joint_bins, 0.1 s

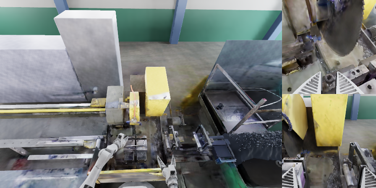R joints -128 3 9 -163 6 -17 6, 334 -260 534, 92 0 -38, 0 -100 -1, 119. L joints 45 28 19 -116 -35 59 7, 599 94 385, 69 -32 -65, -43 -90 0, 25. Camera -42 -15 1678, 70 -4 -71, -4 -100 2

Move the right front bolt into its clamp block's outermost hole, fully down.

128 128 128 128 128 128 128 253 126 132 128 127 126 128 123 55
